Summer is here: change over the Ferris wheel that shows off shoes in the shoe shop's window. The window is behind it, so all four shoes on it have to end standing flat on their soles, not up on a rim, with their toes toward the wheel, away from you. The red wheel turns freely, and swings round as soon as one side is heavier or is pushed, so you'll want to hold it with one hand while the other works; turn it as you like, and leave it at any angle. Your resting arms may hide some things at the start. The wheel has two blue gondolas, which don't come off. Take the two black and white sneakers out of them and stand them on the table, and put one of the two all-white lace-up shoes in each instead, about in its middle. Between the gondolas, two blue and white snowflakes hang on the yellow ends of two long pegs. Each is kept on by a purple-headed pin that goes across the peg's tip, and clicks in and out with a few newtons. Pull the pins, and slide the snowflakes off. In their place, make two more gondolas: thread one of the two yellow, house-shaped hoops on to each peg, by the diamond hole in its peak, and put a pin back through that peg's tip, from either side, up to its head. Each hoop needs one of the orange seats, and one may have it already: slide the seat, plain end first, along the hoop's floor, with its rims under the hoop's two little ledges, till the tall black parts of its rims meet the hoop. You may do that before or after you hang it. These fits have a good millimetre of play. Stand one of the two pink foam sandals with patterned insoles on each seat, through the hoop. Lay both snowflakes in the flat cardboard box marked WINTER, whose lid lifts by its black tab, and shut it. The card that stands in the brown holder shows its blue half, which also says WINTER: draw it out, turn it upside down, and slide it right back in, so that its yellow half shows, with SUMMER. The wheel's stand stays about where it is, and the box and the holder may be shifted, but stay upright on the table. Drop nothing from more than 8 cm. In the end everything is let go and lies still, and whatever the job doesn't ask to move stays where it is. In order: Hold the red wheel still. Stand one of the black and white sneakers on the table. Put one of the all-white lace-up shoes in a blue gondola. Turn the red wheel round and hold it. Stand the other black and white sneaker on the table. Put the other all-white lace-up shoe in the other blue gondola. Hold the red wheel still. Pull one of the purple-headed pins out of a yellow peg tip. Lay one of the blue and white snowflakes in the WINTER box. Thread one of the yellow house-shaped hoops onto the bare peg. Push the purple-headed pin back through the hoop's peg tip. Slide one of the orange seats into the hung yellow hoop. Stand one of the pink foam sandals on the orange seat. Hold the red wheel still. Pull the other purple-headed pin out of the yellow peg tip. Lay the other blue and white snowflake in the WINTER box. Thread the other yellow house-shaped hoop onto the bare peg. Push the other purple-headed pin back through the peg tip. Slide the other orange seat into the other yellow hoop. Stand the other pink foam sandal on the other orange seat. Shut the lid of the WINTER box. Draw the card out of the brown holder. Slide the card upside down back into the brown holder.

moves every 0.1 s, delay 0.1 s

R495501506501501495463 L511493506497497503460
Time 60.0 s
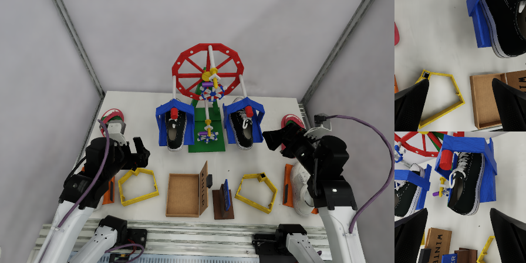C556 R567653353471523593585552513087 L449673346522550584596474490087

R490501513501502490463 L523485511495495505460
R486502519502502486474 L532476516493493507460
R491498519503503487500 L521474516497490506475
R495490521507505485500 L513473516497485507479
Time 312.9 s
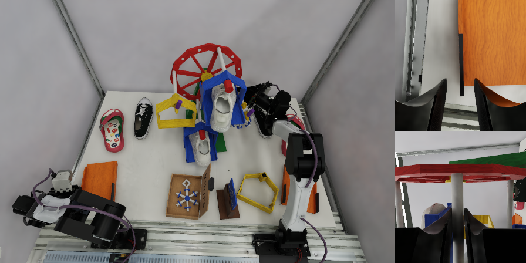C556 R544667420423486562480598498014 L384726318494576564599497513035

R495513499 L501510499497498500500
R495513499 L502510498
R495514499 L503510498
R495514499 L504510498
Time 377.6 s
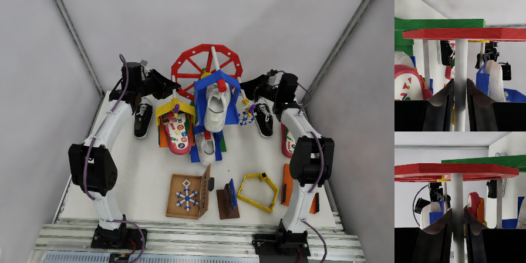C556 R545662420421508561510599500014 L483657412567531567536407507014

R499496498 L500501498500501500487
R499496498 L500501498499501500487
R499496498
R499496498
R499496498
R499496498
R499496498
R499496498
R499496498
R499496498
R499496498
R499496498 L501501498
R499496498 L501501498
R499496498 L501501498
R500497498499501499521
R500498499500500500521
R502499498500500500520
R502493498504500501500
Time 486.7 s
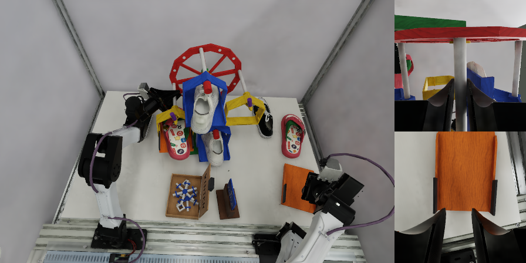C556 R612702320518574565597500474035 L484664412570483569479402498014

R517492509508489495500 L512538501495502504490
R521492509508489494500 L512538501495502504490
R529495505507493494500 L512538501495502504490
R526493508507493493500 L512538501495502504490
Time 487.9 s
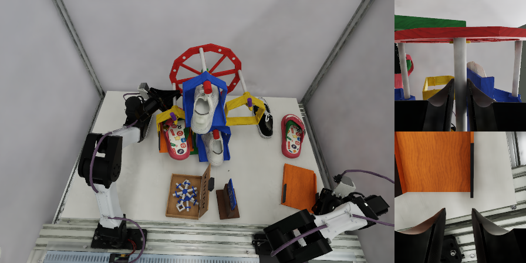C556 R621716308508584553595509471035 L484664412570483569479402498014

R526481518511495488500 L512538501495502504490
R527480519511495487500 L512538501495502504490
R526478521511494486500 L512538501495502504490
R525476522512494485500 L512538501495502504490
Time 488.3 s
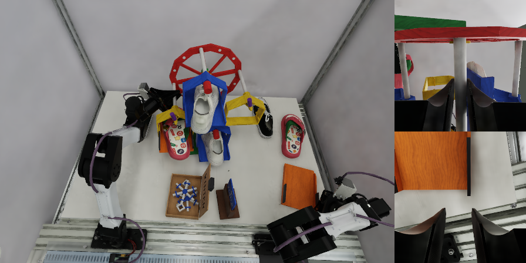C556 R622717307506585552595511471035 L484664412570483569479402498014

R525475523512494485500 L512538501495502504490
R525475523512495485500 L512538501495502504490
R525475523512495485500 L512538501495502504490
R525475523512495485500 L513538501495502504490
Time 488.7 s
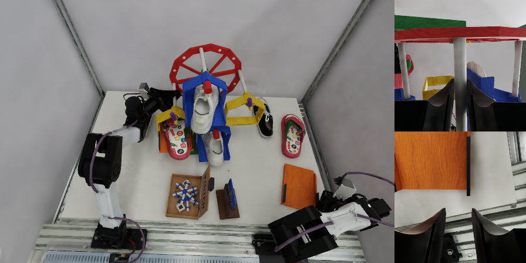C556 R623717307506585552595511471035 L484664412570483569479402498014

R523475522512495486500 L512538501495502504490
R520478519510496488500 L512538501495502504490
R515483514508497491500 L512538502495502504490
R508491509504498495500 L512538502495502504490
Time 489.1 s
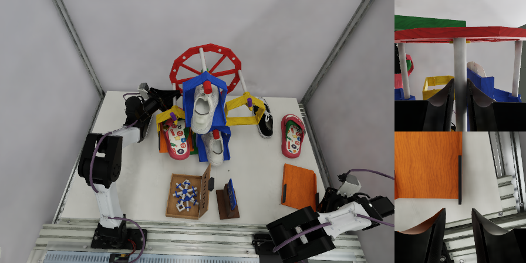C556 R628712311513579559597503474035 L484664412570483569479402498014

R503497505502499498500 L512538501495502504490
L512538501495502504490
L512538501495502504490
R499501499 L512538502495502504490
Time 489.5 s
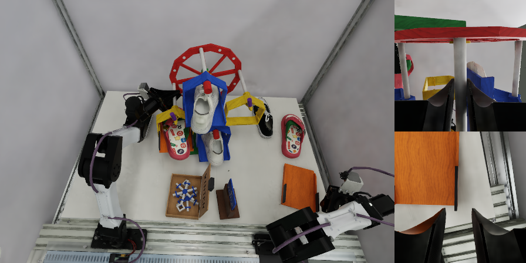C556 R629711313514577562597501476035 L484664412570483569479402498014

R499501498 L512538501495502504490
R499501498 L512538501495502504490
R499501498 L512538501495502504490
R499501498 L512538501495502504490
R499501498 L512538501495502504490
R499501498 L512538501495502504490
R499502498 L512538501495502504490
R499501498 L512538501495502504490
R499501499 L512538501495502504490
R499501499 L512538501495502504490
R499501499 L513538501495502504490
R497514498 L512538501495502504490
R496526497500502501500 L512538501495502504490
R495536497 L512538501495502504490
R495538498501503501500 L512538501495502504490
R500530500501502499500 L512538501495502504490
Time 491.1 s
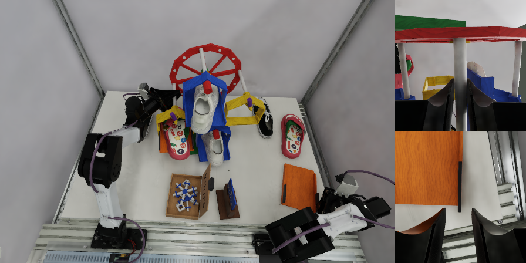C556 R626719312512578561597504475035 L484664412570483569479402498014

R505522504502502497500 L512538502495502504490
R507518507501502497500 L512538502495502504490
R506517508 L512538501495502504490
R503514507 L512538501495502504490
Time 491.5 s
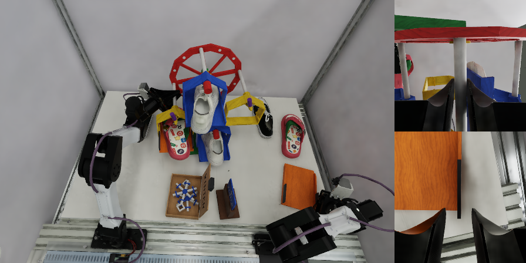C556 R627723313515577562596502474035 L484664412570483569479402498014

R502513506 L512538501495502504490
R502513505 L512538501495502504490
R501515506 L512538501495502504490
R500517505 L512538502495502504490
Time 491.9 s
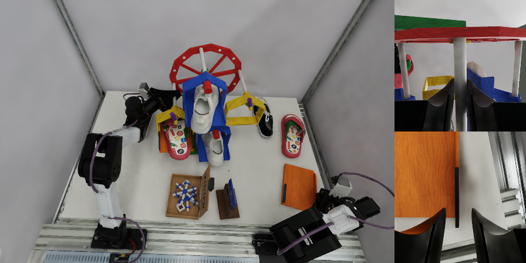C556 R628725315516577562596501473035 L484664412570483569479402498014

R500515505 L512538501495502504490
R500512503 L513538501495502504490
R499509502 L512538501495502504490
R499509500 L512538502495502504490
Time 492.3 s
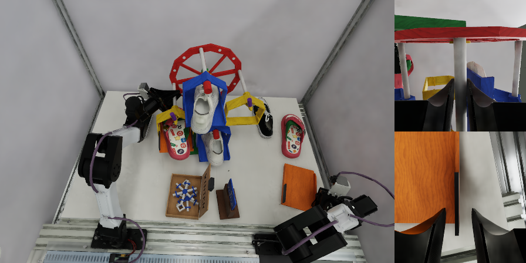C556 R629727316516577562596501473035 L484664412570483569479402498014

R497509499 L512538501495502504490
R497509499 L512538501495502504490
R496509499 L512538501495502504490
R497508499 L512538501495502504490
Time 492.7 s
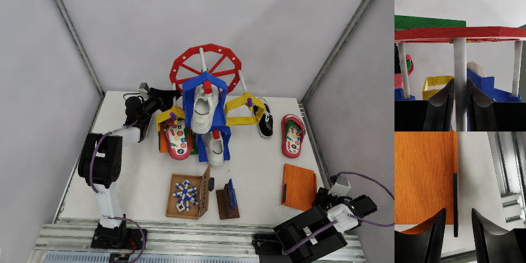C556 R629728316516577562596501473035 L484664412570483569479402498014

R498505500 L512538502495502504490
L512538501495502504490
L512538501495502504490
L512538501495502504490
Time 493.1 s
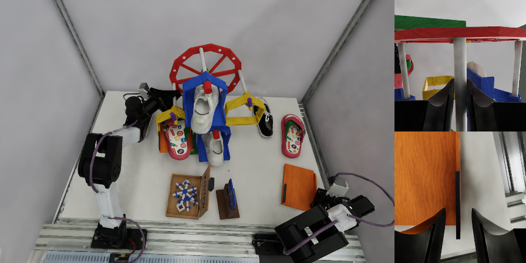C556 R628729316516577561596501473035 L484664412570483569479402498014

L512538501495502504490
L512538501495502504490
L512538502495502504490
R500500500500500501465 L512538502495502504490
R500500500500499501465 L512538501495502504490
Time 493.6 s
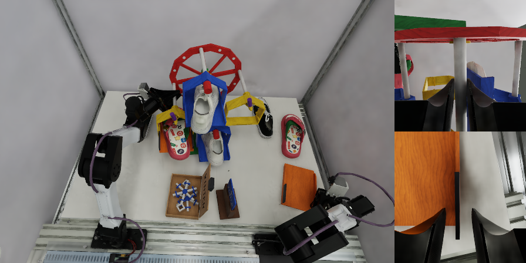C556 R628729316516577561596501473022 L484664412570483569479402498014

R499500500500499501478 L512538501495502504490
L512538501495502504490
L512538501495502504490
R499499500500500501495 L512538501495502504490
L512538501495502504490
L512538501495502504490
L512538501495502504490
L512538501495502504490
L512538502495502504490
L512538501495502504490
L512538501495502504490
L512538501495502504490
R499485500 L512538501495502504490
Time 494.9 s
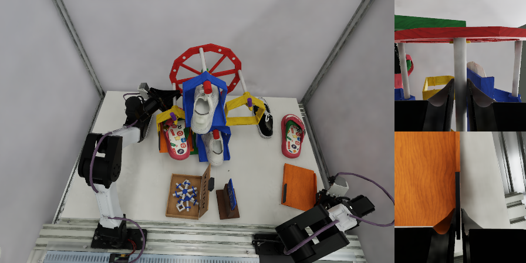C556 R628729316516577561596502473005 L484664412570483569479402498014

R500471500 L512538501495502504490
R490458504501498499495 L512538501495502504490
R482449509502496496495 L512538502495502504490
R465449515502492496495 L512538501495502504490
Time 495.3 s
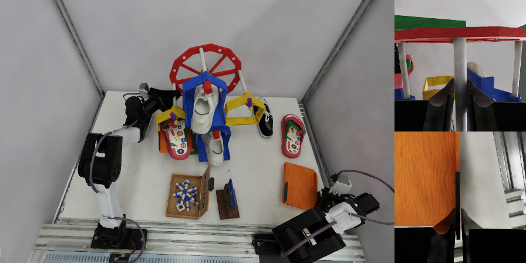C556 R626720317514578561597502475005 L484664412570483569479402498014

R451452517501492499495 L512538501495502504490
R445455517500492501495 L512538501495502504490
R446456516499495502495 L512538501495502504490
R449455516499497501495 L512538502495502504490
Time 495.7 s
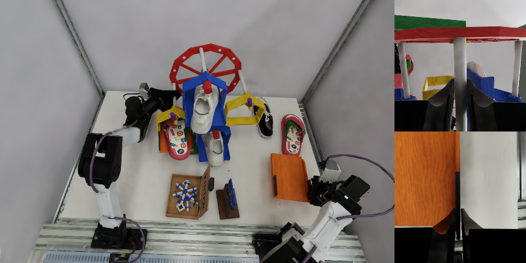C556 R608705323504577563600501492005 L484664412570483569479402498014

R451454517500499500495 L512538501495502504490
R454454518501500500495 L512538501495502504490
R456453519502502499495 L512538501495502504490
R458451522503503499495 L512538501495502504490
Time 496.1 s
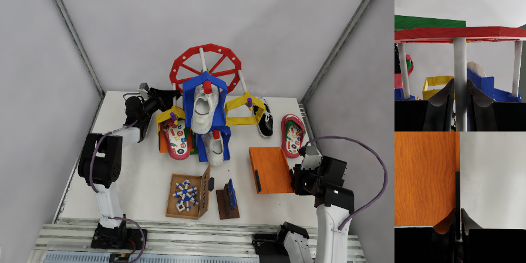C556 R589692327494579561600502508005 L484664412570483569479402498014

R458451525504503499495 L512538501495502504490
R464456528505504499495 L513538501495502504490
R469459531506506499495 L512538501495502504490
R484471529507508499496 L512538501495502504490
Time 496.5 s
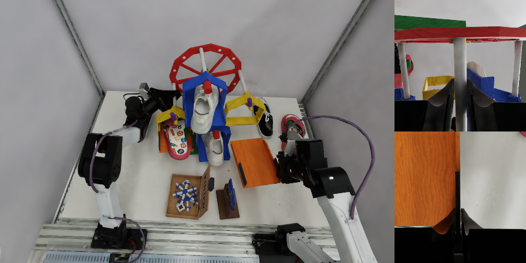C556 R573680333489581557599501516005 L484664412570483569479402498014

R495479526508508500495 L512538501495502504490
R503487522509508500495 L512538501495502504490
R504485521510507501495 L512538501495502504490
R502484524511505501495 L512538501495502504490
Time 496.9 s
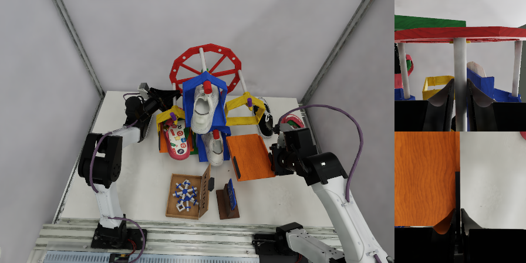C556 R571680336492583555599500514005 L484664412570483569479402498014

R501484526511505501495 L512538501495502504490
R501483525511505501495 L512538501495502504490
R501482524512504501495 L512538501495502504490
R502481522513504501495 L512538501495502504490
